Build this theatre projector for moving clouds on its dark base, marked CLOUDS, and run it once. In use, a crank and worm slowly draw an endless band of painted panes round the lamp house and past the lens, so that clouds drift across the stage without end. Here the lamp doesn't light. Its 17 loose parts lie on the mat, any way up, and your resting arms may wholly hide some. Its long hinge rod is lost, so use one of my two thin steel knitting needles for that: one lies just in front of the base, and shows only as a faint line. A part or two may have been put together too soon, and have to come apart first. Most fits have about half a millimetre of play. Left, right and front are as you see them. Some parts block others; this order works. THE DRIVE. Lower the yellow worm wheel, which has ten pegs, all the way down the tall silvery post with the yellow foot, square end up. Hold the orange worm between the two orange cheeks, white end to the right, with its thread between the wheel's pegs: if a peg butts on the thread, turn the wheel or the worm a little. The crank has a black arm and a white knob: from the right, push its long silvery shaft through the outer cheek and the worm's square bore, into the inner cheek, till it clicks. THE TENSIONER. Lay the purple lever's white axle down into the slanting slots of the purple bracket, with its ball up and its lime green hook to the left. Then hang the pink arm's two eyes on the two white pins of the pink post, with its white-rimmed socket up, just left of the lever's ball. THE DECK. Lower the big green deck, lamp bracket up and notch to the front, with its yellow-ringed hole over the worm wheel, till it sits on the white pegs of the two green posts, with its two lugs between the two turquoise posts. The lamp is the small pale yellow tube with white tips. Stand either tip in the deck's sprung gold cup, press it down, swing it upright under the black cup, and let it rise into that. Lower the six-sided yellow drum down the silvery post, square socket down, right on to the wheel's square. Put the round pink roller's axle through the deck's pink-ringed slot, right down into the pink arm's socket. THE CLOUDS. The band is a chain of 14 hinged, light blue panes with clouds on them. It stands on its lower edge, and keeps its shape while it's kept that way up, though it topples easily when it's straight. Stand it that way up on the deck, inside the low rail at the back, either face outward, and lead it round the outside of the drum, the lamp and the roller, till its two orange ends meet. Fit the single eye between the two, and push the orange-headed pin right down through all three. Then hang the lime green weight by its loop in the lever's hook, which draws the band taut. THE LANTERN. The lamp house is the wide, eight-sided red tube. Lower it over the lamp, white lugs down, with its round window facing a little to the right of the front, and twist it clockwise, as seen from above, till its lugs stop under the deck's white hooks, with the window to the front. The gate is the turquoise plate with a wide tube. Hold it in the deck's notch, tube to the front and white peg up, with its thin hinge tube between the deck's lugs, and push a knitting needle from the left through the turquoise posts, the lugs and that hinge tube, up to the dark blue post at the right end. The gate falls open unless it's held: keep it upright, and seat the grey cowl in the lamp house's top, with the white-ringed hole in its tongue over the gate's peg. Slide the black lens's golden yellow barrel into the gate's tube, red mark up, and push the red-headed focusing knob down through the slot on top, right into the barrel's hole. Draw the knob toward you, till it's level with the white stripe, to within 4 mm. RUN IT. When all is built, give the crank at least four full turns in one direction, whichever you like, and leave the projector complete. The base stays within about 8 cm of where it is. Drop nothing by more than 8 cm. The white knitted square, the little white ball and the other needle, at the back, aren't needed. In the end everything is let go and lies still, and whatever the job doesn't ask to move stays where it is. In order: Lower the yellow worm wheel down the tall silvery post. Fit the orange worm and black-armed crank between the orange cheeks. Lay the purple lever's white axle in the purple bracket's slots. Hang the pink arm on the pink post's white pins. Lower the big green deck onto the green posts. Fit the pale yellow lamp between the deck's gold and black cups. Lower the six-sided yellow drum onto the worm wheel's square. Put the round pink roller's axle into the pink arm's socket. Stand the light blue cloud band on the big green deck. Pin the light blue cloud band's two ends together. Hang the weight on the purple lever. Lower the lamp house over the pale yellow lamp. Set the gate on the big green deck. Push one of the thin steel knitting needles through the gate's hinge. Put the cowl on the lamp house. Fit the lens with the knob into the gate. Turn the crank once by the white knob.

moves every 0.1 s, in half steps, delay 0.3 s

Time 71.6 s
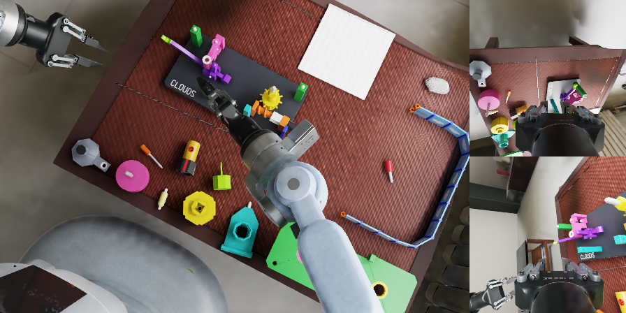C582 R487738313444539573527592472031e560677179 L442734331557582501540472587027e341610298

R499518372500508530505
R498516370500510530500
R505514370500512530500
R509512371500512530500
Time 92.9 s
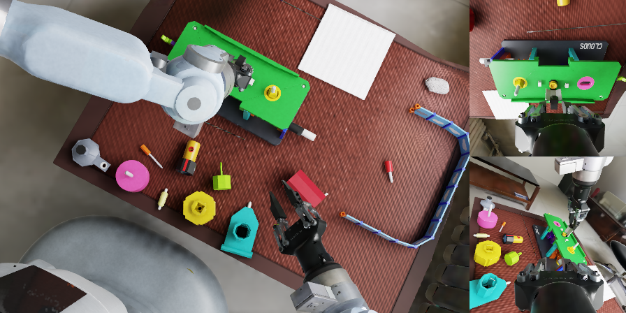C582 R522736271465547581564449557032e560639144 L506742332525587544413500549032e408637316

L490448478
L470472449482500504500
L452512424466496511500
L440544414461494515500e466540506
L443552410458494514500e467550504
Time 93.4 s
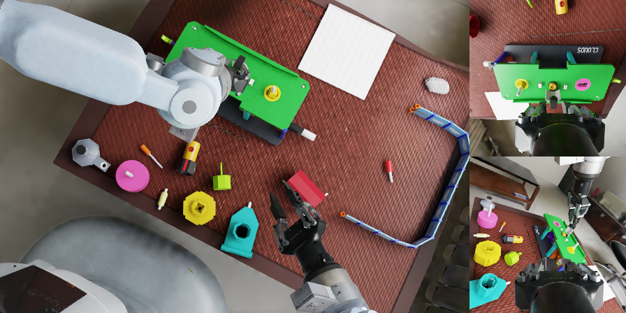C582 R522736271465547581564449557032e560639144 L501739323521591535412502548032e405638317

L439558405456494514500
L439554412459494515500
L438556414458494518500
L439558416458494520500
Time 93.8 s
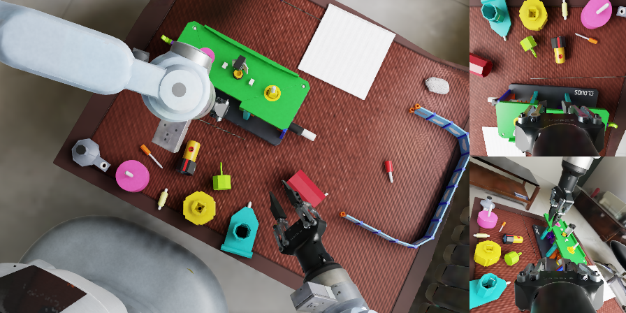C582 R522736271465547581564449557032e560639144 L489749305510599509410506544032e400643317

L439558416460492519500
L436558415461492521500
L433560414459494522500
L435562413459494522500
